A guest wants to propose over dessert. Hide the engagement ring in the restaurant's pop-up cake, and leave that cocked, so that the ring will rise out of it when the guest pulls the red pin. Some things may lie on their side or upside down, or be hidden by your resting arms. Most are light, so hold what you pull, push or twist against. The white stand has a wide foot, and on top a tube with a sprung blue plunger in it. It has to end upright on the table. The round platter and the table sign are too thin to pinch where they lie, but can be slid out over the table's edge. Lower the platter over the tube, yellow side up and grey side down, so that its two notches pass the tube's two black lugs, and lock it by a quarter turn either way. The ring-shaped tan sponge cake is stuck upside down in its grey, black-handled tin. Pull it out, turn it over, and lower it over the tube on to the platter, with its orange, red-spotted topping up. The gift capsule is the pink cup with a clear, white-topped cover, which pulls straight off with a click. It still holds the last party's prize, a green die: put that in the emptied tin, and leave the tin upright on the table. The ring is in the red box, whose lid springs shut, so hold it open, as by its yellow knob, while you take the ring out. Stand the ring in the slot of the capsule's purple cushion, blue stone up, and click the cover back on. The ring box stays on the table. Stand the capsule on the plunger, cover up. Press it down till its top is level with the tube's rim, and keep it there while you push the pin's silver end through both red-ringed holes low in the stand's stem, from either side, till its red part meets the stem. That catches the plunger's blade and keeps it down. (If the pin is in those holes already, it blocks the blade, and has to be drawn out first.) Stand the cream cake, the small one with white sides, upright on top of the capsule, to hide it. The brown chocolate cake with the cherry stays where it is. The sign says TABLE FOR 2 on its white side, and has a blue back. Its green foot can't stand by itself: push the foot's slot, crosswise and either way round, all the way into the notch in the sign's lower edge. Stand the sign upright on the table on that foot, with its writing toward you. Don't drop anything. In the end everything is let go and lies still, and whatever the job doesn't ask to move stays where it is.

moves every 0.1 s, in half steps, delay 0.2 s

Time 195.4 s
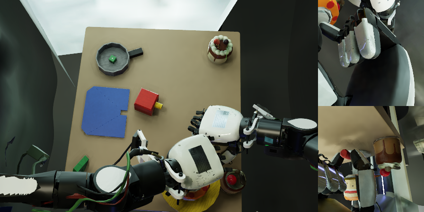C572 R535709289453552429583499445014 L524683271532577445588496547000

R504500507 L496498498497498506500
R504500507 L497490500
R508500509 L499492501
R510500510 L500486503
R511500512 L500484500
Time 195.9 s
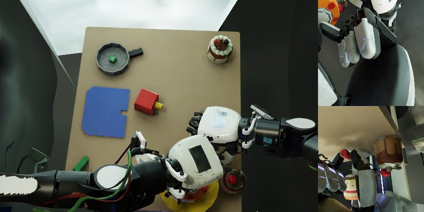C572 R533710288453551427584500446014 L523683270531576443588501548000

R511500512 L501480501
R510500510 L503478497
R508500509 L503476497
R507500507 L503480497
R505500506 L503486497
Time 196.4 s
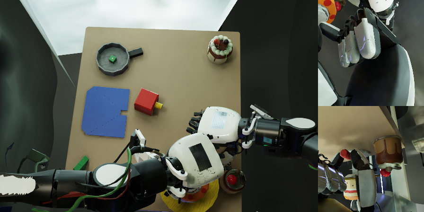C572 R534709288454551427584500446014 L523680270530577444588501548000

R504500504 L503492497
R504500504 L503494497
R503500503 L504494499
L503494497
L503494497
L501496499
hold
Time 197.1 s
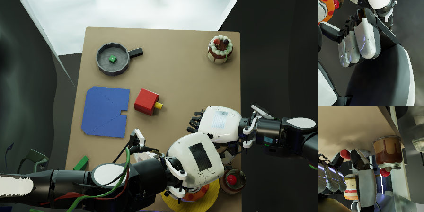C572 R534709288454551427584500446014 L523679270530577444588501548000

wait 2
R500502500500500500522 L500500500500500500540
R500502500500500500522 L500500500500500500540
R500500500500500500518 L500500500500500500540
R497498497499500501511 L500500500500500500540
R497498497499498501508 L500500500500500500530
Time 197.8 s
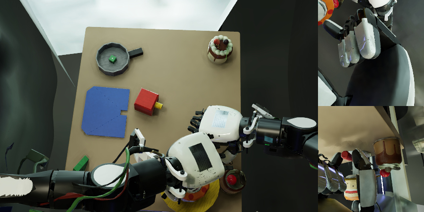C572 R535710289453552428584499445022 L523678270530577444588500548028

R497500497500498500506 L500500500500500500521
R496500498500500500505 L500500500500500500513
R497500497500500500505 L500500500500500500508
R499500499500500500505 L500500500500500500506
R499500499500500500505 L500500500500500500505
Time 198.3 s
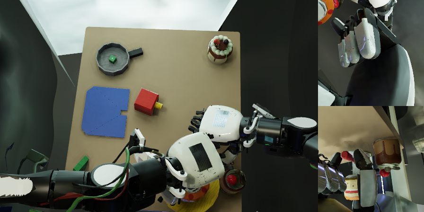C572 R535710288453551428584499445025 L523678270530577444588500548053

R500500500500500500505 L500500500500500500505
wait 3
R508482512
R516466523
R523456539503504500500 L487496515497492500500
R527456549504508502500 L473492530496484498500
R533456576503524503500 L447498563494464497500
